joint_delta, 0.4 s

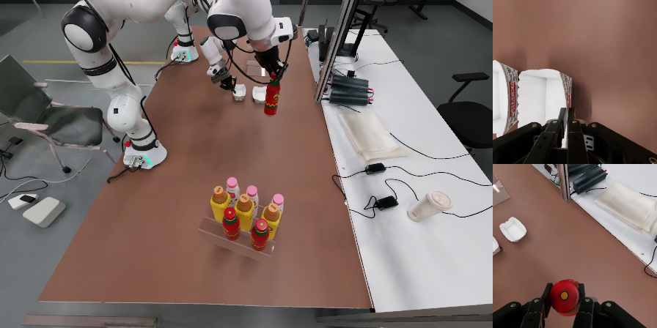R joints 10 -4 -13 -103 24 115 -58, 619 -473 464, 33 38 -87, 75 -66 0, 36. L joints -40 31 -15 -117 72 155 -25, 405 16 44, 46 -12 -88, -89 -2 -46, 2. Camera 534 -1246 930, -2 59 -80, 100 4 0

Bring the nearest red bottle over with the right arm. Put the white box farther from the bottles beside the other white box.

R500511496499527519476464 L488520511513535519461498
